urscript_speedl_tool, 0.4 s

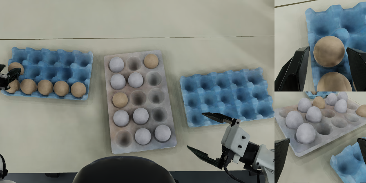R 147 630 132, -84 28 46, 46 -9 88, 82. L -350 671 315, 18 67 72, 97 -1 -24, 43. Camera 725, 0 94 35, 100 0 0

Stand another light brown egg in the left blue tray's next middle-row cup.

speedl(in_tool([0.000, 0.000, 0.000, 0.00, 0.00, 0.00]), a=5) # right
rq_move(0) # right
speedl(in_tool([0.074, 0.042, -0.048, -0.13, 0.16, 0.12]), a=5) # left
rq_move(124) # left
